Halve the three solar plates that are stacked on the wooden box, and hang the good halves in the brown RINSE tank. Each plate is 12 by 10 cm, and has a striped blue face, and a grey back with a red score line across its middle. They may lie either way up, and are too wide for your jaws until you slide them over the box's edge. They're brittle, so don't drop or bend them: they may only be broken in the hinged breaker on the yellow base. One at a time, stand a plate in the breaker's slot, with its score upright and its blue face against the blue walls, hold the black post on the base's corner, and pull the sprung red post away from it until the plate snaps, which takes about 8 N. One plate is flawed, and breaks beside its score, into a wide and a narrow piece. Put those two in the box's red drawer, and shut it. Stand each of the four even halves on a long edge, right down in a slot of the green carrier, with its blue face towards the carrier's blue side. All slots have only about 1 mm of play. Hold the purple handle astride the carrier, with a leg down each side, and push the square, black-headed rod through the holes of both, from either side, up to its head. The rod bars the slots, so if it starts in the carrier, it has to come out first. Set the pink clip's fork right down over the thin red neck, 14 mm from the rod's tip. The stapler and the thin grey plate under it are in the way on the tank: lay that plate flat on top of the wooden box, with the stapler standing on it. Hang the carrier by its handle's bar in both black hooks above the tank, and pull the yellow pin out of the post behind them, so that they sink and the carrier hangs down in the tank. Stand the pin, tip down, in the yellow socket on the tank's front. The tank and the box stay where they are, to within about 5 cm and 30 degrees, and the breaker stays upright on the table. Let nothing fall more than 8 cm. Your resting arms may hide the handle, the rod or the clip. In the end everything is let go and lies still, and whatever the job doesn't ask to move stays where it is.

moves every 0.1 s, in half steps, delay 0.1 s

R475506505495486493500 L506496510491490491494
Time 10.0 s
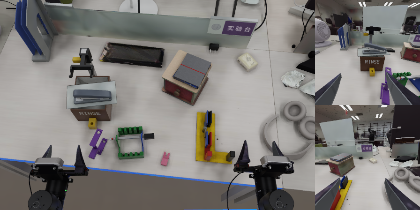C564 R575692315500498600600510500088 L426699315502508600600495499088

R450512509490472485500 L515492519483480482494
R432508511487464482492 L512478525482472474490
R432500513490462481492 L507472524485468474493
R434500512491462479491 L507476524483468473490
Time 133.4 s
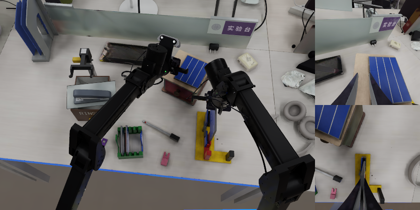C564 R546702350501597525599502489006 L516700397549554569586484452022

L539540491
L522534498
L508530502
L502530501
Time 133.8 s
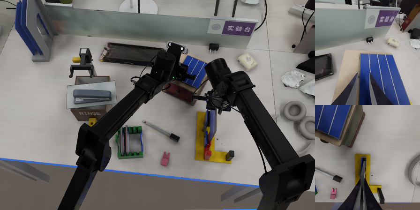C564 R546702350501597525599502489006 L523707395550554568585483451022

L501530503
L500522500
L499520497
L498520495
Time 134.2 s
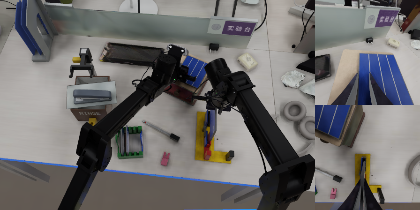C564 R546702350501597525599502489006 L524709396550552569585483451022

L498520495
L498520495
L498520495
L508520489
L518520484
L521520482
L529520477495502502500
L526522478493506501500
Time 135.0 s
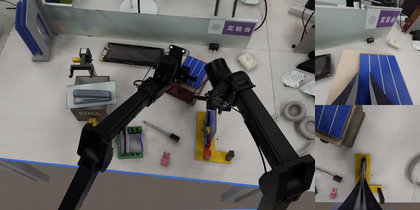C564 R546702350501597525599502489006 L524709396548552571587484453022

L528520479494506499500
L526520478493506501500
L529520477495506502500
L526520478495508502500
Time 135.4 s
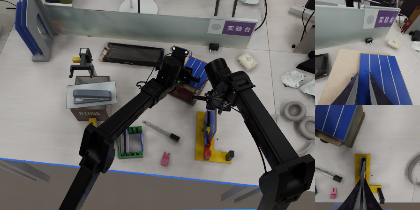C564 R546702350501597525599502489006 L527709394548551571587483454023

L525520479495508502500
L523518478493506501500
L523516478493506501500
L520516479495506502500
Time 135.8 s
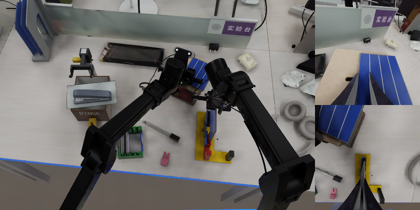C564 R546702350501597525599502489006 L529709393548551571587483453023

L516516484495506502500
L512516486495506502500
L511516488495506502500
L511516488495506502500
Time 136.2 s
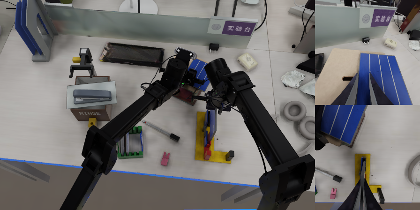C564 R546702350501597525599502489006 L530709392548552571587483453023

L511516488495506502500
L511516488496506500500
L511516488496506500500
L511516488496506500500
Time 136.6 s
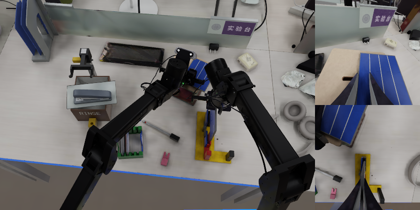C564 R546702350501597525599502489006 L530709393548552571587483453023

L509516487495506502500
L511516488495506502500
L509516487495506502500
L509516487495506502500
L509516487495506502500
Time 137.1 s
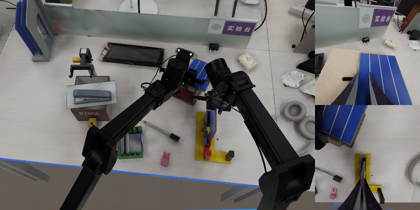C564 R546702350501597525599502489006 L530709393548552571587483453023

L512518486495506502500
L516518484495506502500
L517520482495506502500
L518522483495506502500
L518522484496506500500
L515520485495506502500
L503516490495506502500
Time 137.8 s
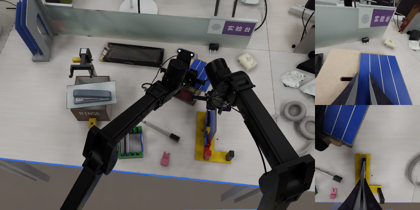C564 R546702350501597525599502489006 L531709392548551571587483453023

L490512497495506502500
L481498501495506502500
L475484505494504503500
L468466505495502504500
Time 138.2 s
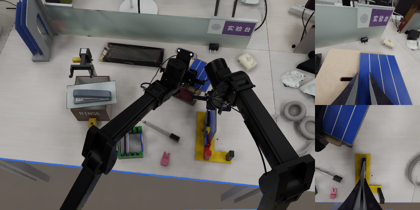C564 R546702350501597525599502489006 L531709392550553569586482452023

L464444508
L454446489
L443454471
L454466475
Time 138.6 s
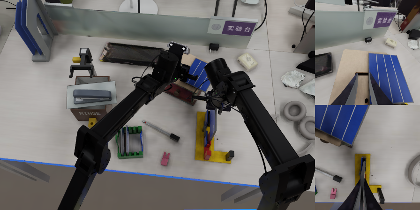C564 R546702350501597525599502489006 L524704392549555568586482452023

L462478466505510498500
L462488448505518498500
L478486461505516498500
L493486458510522499505
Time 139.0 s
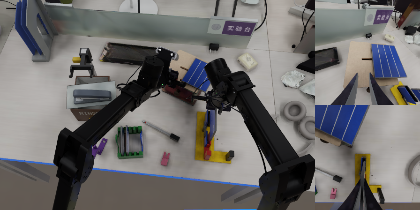C564 R546702350501597525599502489006 L514701384552555565584482448023

L499502438510530499505
L501506444507528499500
L506502444510528499500
L504502434512532500500
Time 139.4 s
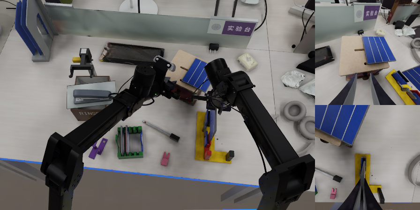C564 R546702350501597525599502489006 L513702374562553558575483436027

L504502443510530499500
L505502441510532499506
L502508433510534499506
L503506440507530499500
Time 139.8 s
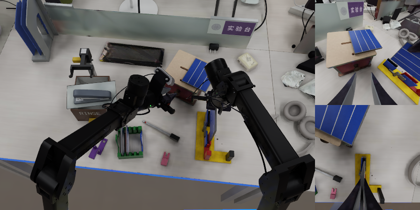C564 R546702350501597525599502489006 L513705362572551548562486423031

L508506439508530498500
L510510431510534499500
L512510440507530499500
L516510441507530499505
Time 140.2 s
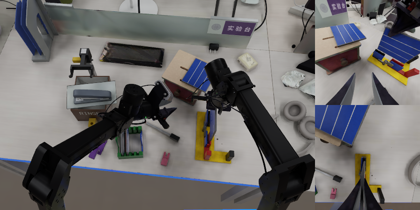C564 R546702350501597525599502489006 L513708351579550536547488413033

L523514433510534499505
L523514437508532498500
L527514437508530498500
L533516436508532498500
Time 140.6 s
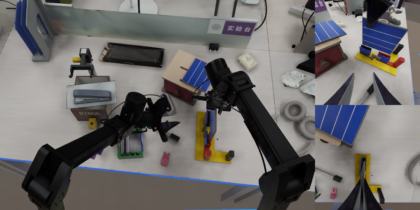C564 R546702350501597525599502489006 L517711340584548523531491405037

L531516439508530498500
L534520437507532499500
L533526436504532500500
L531526439504530500500
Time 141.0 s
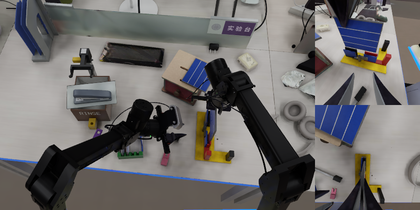C564 R546702350501597525599502489006 L523714330588547510514495401037

L518518458503520499500
L514516466503516499505
L514514466503516499505
L514516466501516498500
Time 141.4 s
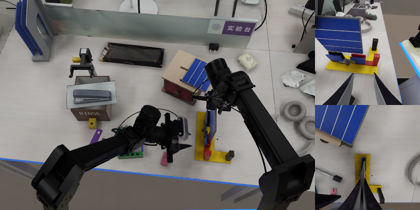C564 R546702350501597525599502489006 L527717322588547501502498400040

L512514470500516500500
L511512472500514500500
L508508477500512500500
L507508479500510500500
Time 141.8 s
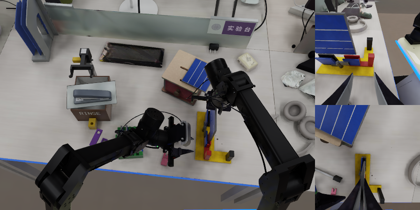C564 R546702350501597525599502489006 L529719319588547496496499400041

L507508479500510500500
L507508479500510500500
L505508482498510499500
L502504488498508499500
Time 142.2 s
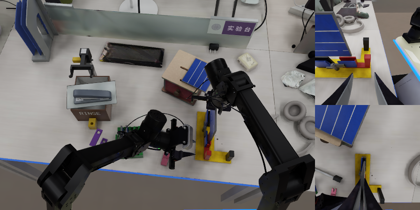C564 R546702350501597525599502489006 L531719316588547493492500400041

L499504490
L499502490
L499502490
L499502493
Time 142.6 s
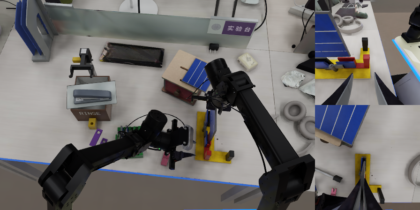C564 R546702350501597525599502489006 L531720316588547492491500400041

L498502492
L499502490
L499502490
L498502492
L498504492
L499502490
L499502490
L498504492
R496502500 L498504492
R493502501 L499502490
R493506501 L499502490
R497508501 L498502492
R501506503 L499504493
R502504501 L499504490
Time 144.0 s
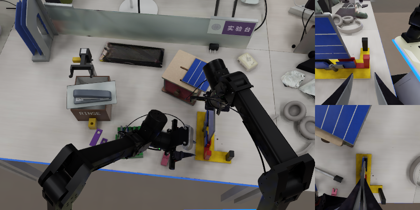C564 R545702350500597525599502489006 L531720316588547492491500400041

R500504500 L499502490
L498502492
L498502492
L498502492
L500502491
L499502490
L499502493
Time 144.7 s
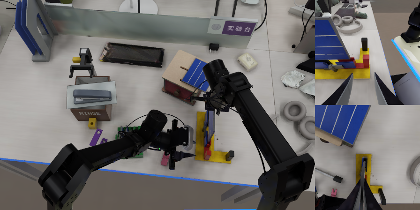C564 R545703350501597525599502489006 L531720316588547491490500400041

L498504495
L498504495
L498502495
L498502495
R500508500 L499504493
R502518501 L499502493
R501522503 L498502495
R501522503 L498502495
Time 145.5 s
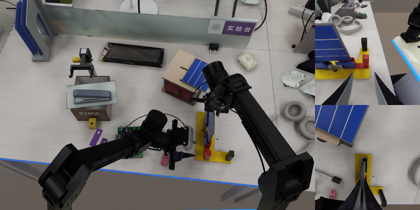C564 R545705350501597524599502489006 L531720315588547491490500401041

R500524504 L498502495
R501522503 L498502495
R501518503 L500504496
R499516502 L499502497
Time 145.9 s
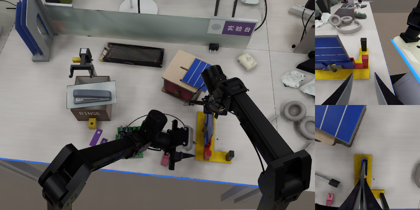C564 R545710350501597525599502489006 L531720315588547490489499401041

R499514502
R499514502
R501514503
R501512503
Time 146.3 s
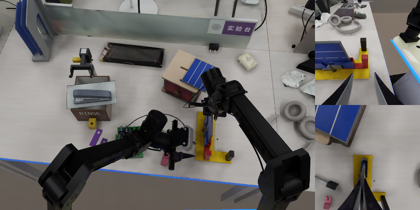C564 R545713350501597525599502489006 L531720315588547490489499401041

R501508503
R500504500
hold
hold
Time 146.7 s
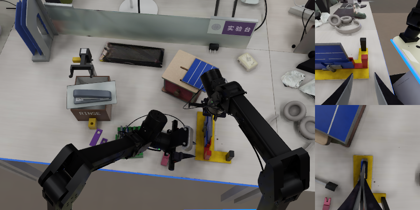C564 R545714351501597525599502489006 L531720315588547490489499401041

R500502500500500500529
R500502500500500500529
R500502500500500500521
hold
hold
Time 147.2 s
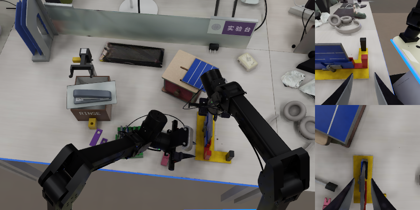C564 R545714351501597525599502489033 L531720315588547490489499401041

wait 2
R502456488502496501500
R503412477503492504500
R511416472508480507505
R514450469510470510505
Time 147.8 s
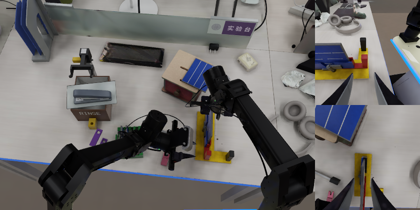C564 R545705348499596528600504492035 L531720315588547490489499401041

R518492467512462511500
R516504475516460513500
R512506477517458514500
R511506479519458515500
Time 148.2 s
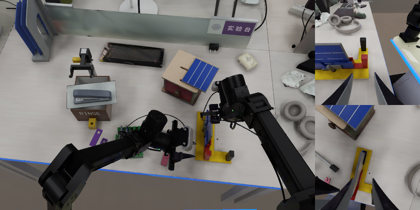C564 R549703341486593533599510513038 L531720315588547490489499401041

R511504479519456515500
R511504479519456515500
R511504476519456515500
R509504475519456515500
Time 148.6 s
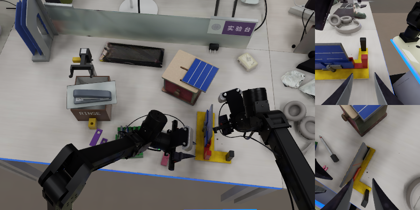C564 R554705336470588536591516537038 L531720315588547490489499401041

R509504475521456516500
R508504473521456516500
R508502473521456516500
R508502473521454516500
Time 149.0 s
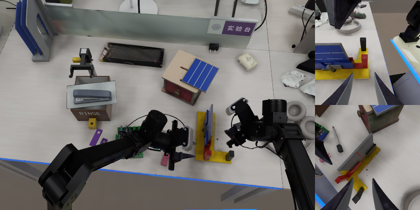C564 R557707330454581536579519559038 L531720315588547490489499401041

R508504468519454515500
R507506465518454517500
R507506465518456517500
R507504465519456519500
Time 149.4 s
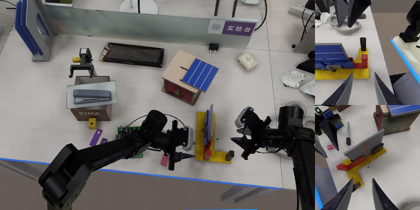C564 R562708324439573531560516578038 L531720315588547490489499401041

R508502464519456519500
R507500465519456519500
R509504466522456519500
R508510468522460519500
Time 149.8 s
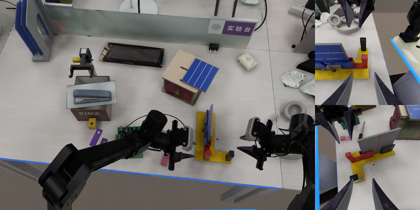C564 R565711319428566521540514591038 L531720315588547490489499401041

R503504479516474516500
R498504487511482513500
R498506492509486512500
R500510491508488511500
